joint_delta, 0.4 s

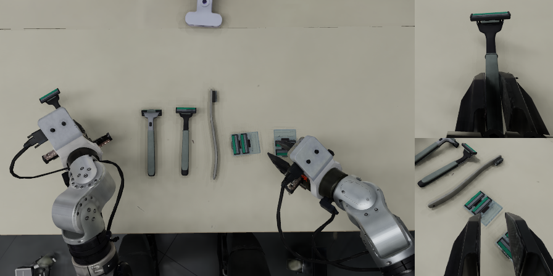R joints -5 -69 10 -22 51 23 25, 280 -151 83, 55 64 -54, 75 -66 -2, 22. L joints -28 -4 16 -24 -25 71 49, 337 222 52, 68 42 -60, 51 -86 -2, 12. Camera 159 -31 852, 19 0 -98, -2 -100 0

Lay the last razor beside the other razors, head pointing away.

R500500500500500500500501 L634591327374434536358488
